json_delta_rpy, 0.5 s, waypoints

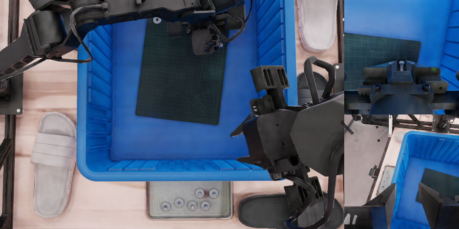R -133 -95 394, -22 60 -77, 97 23 -9, 31. L 163 -93 25, 9 -33 -94, 2 -94 33, 19. Camera -118 -7 861, 6 2 -100, 0 -100 -2

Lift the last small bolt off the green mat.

{"right": {"position": {"x": 0.0, "y": 0.0, "z": 0.1}, "rotation": {"roll": 0.3, "pitch": -0.4, "yaw": -0.4}, "grip": 0.40}, "left": {"position": {"x": -0.1, "y": 0.4, "z": 1.4}, "rotation": {"roll": 0.0, "pitch": -0.3, "yaw": 0.2}, "grip": 0.00}}
